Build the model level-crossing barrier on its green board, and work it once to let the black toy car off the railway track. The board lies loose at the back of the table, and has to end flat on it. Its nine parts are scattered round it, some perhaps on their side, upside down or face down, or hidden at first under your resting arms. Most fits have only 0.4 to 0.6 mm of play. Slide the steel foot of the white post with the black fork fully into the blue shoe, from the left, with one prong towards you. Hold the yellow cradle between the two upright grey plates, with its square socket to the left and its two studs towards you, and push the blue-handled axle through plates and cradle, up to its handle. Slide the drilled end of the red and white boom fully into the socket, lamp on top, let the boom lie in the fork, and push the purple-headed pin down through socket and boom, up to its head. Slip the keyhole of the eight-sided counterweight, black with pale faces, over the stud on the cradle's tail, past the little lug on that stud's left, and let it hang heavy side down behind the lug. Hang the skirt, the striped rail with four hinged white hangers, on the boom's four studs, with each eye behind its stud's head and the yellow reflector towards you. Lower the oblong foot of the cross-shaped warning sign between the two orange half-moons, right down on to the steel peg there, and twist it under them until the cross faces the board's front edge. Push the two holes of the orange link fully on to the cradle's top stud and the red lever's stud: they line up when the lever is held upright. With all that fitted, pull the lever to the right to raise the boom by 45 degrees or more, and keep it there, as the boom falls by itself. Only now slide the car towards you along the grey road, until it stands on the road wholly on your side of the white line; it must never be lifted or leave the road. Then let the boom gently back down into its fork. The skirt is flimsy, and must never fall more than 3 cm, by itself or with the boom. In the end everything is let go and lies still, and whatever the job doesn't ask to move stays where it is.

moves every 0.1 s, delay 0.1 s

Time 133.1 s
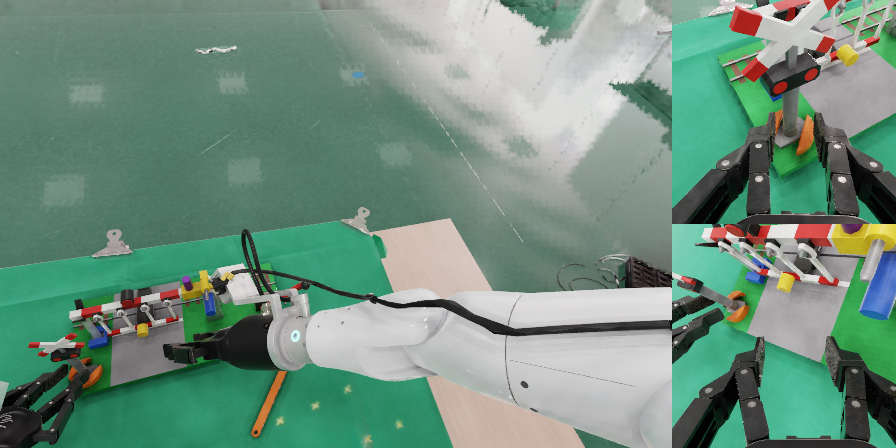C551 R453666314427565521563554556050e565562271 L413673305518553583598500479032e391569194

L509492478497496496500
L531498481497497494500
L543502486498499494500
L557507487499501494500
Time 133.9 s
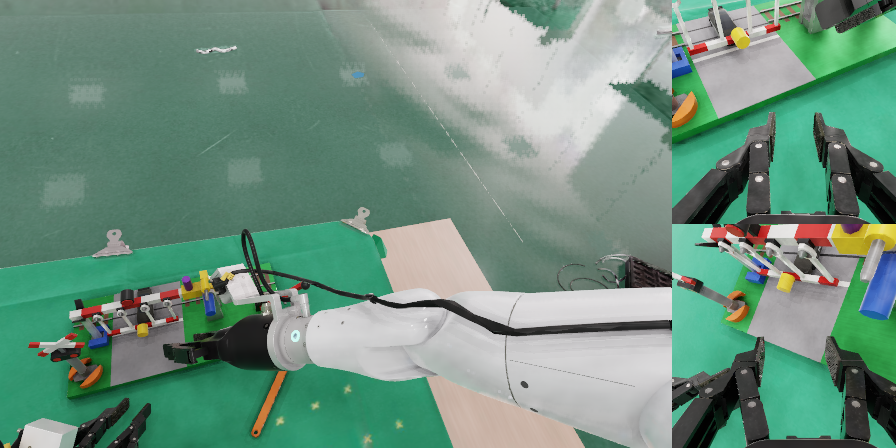C551 R453666314427565521563554556050e565562271 L444674293524553582597493476032e395576184

L562507490503504500500
L560509489503504502500
L559509489502504502500
L552509490501503502500
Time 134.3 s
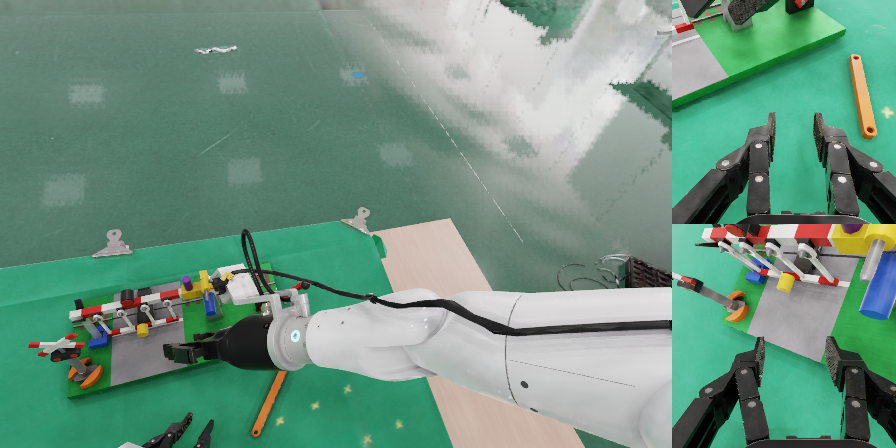C551 R453666314427565521563554556050e565562271 L468677288528550582595497469032e406587182

L543509493501503502500
L529507495
L519505496500501501500
L508503499
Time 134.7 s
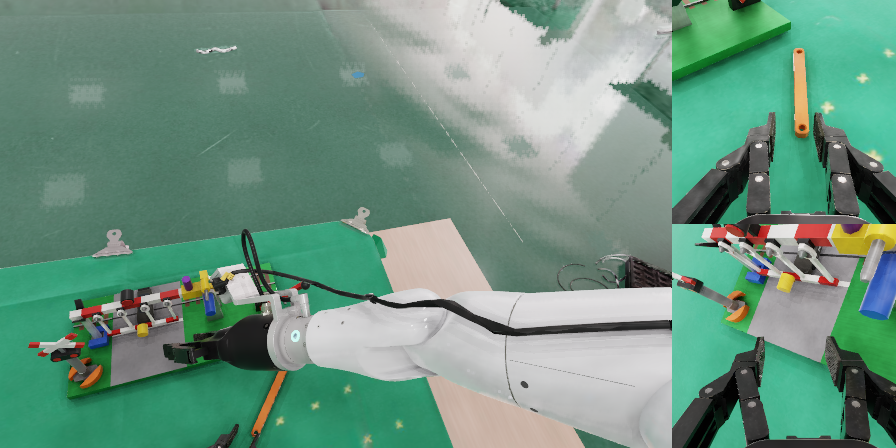C551 R453666314427565521563554556050e565562271 L484680285530549582594500465032e415593182

L502502500
hold
hold
hold
hold
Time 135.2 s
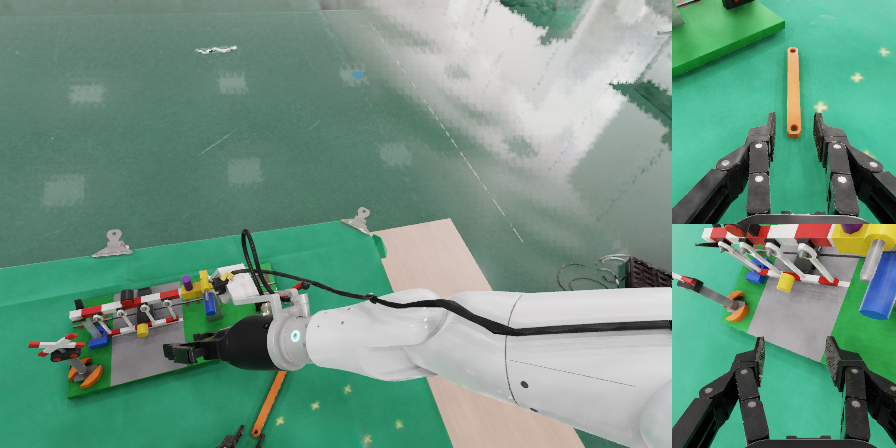C551 R453666314427565521563554556050e565562271 L485680285530550581594500465032e416594182

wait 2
L501502502
L502503505
L504504510
L506506512
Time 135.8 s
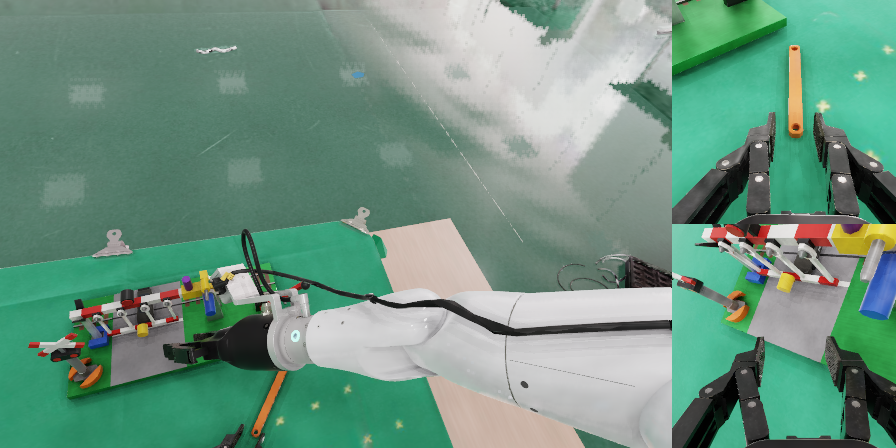C551 R453666314427565521563554556050e565562271 L485681286530550581594500466032e417594182

L506506513
L506505512
L506504512
L506505511
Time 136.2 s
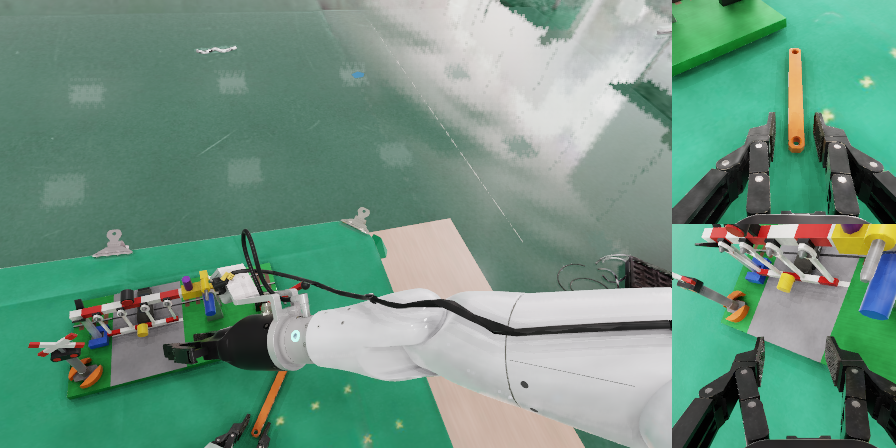C551 R453666314427565521563554556050e565562271 L487684291530550581594500466032e421596186

L505503509
L504502507
L502501504
L502500502
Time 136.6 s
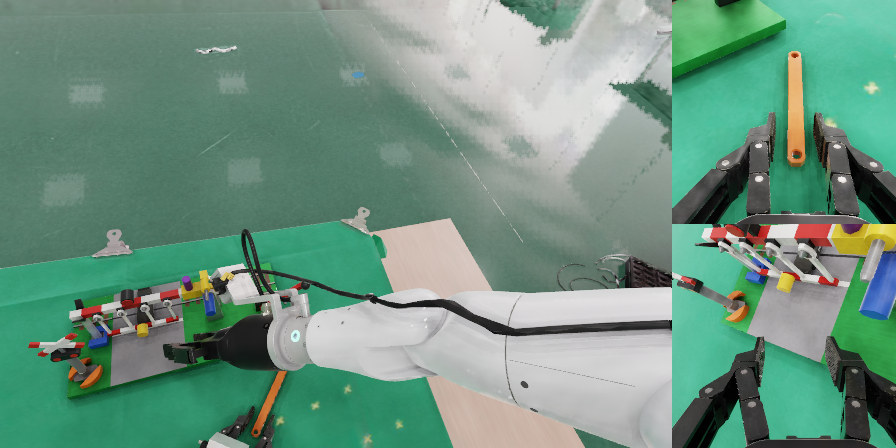C551 R453666314427565521563554556050e565562271 L488686294530550582594500466032e423597188

hold
hold
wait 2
L500500500501500500468
L500500500501500500468
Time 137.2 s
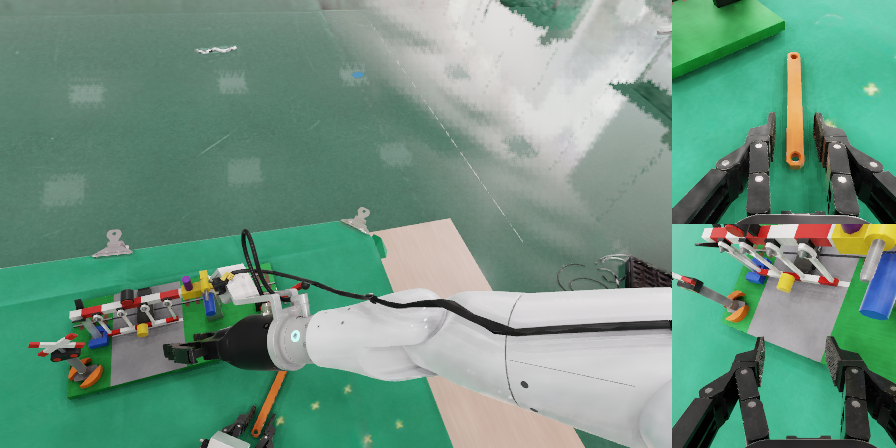C551 R453666314427565521563554556050e565562271 L488686294530550582594500466027e423597189

L500500499500500501479
L500500499500500500488
L500500499500500499488
L499501500500500501488
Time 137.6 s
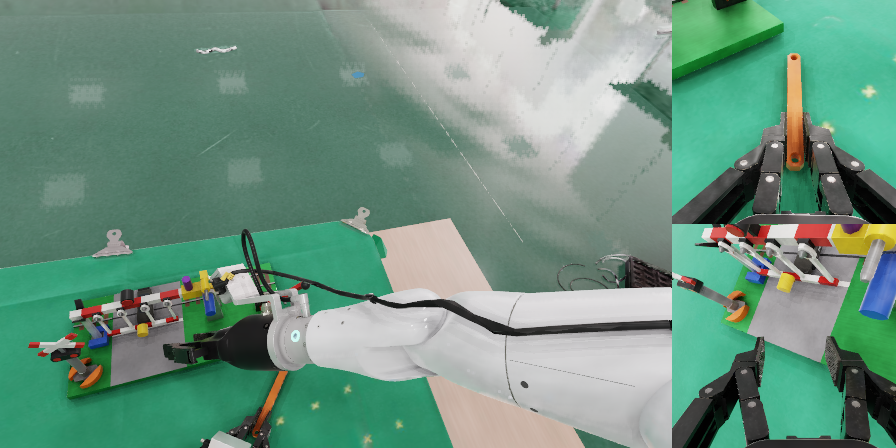C551 R453666314427565521563554556050e565562271 L489685294530549582594500466013e424597189

hold
hold
hold
hold
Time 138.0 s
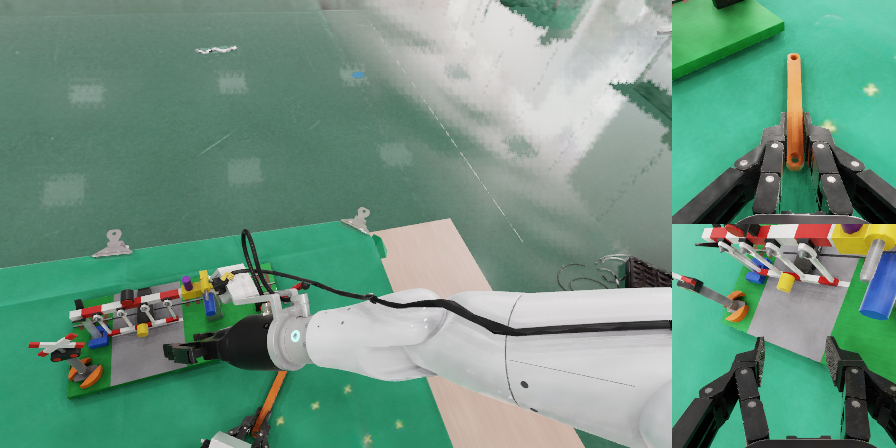C551 R453666314427565521563554556050e565562271 L488686294530549582594501466013e424597188

R501494498498500501482 L500497500
R503489496496500502482 L500494500
R507477495494500504487 L499489500
R511469493491500505500 L497486501501500501490
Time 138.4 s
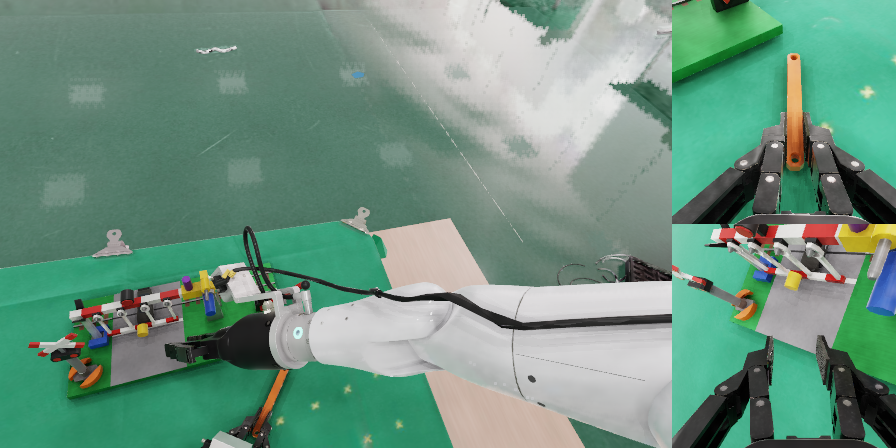C551 R453664313426564519562556554036e566561271 L489685294530549582594501465013e423597188

R514457490488500506500 L493479503507501505490
R516448488487501506500 L489474505512501508490
R516443488486502506500 L481467506516502513490
R516442489485502506500 L473461509518501516490
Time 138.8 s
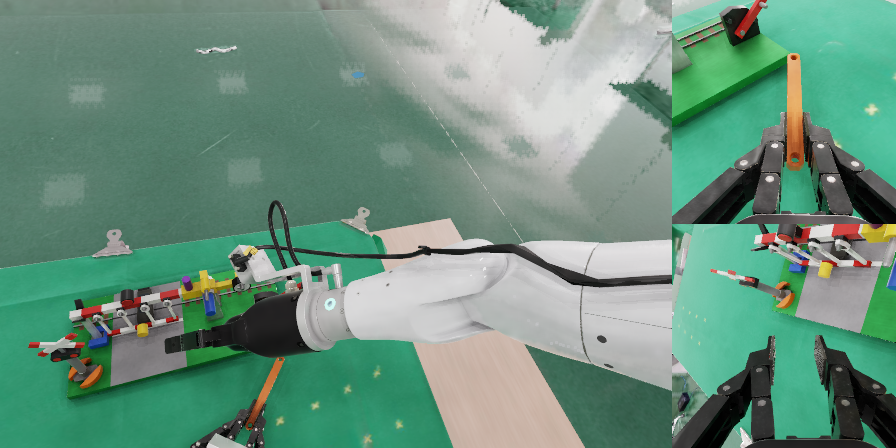C551 R458645306420560508557571541033e575549274 L486675295527542586593513465013e421596185

R511441494484503506500 L464456512520500518490
R505441497484505506500 L461455512520500519490
R496452504486507504500 L459454512520499519490
R490463509487507503500 L459453512520499519490
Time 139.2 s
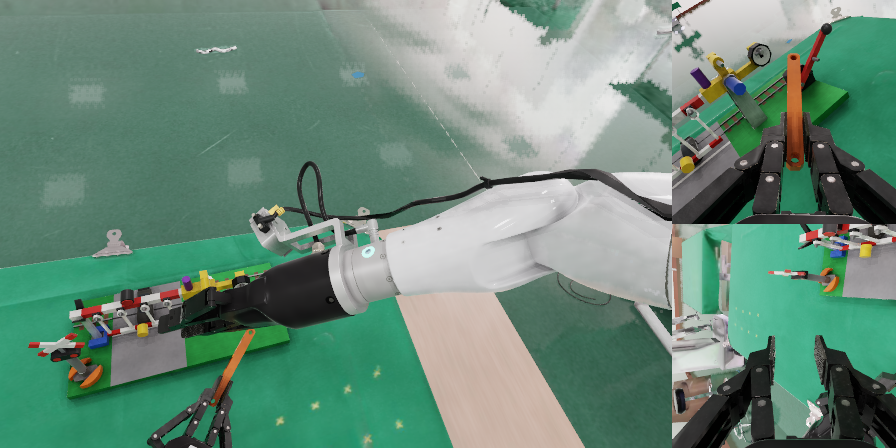C551 R461625303416555500553582522033e581536274 L474660299520526594587540471013e420596182

R489476509491505502500 L462452509519499520490
R491485507495503501500 L462451508519499520490e496498496
R496494502497502500500 L466449506519499519490
R498497501 L469450502518499519490
